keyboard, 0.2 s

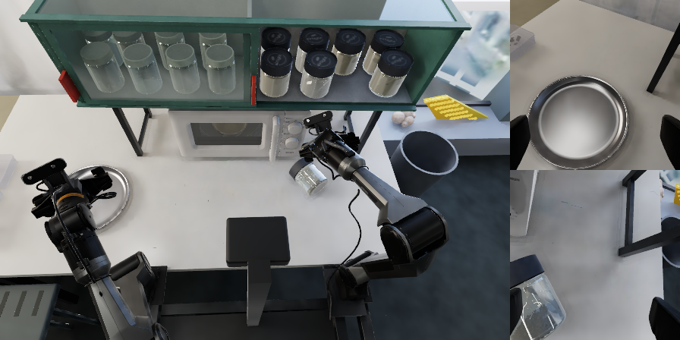R 239 712 538, 28 78 55, 93 -36 4, 98. L -415 628 358, -46 55 70, 83 -1 55, 98. Camera 918, 2 84 54, 100 -2 0

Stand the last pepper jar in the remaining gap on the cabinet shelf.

R> a18 f30 s8 k9 q8 l3
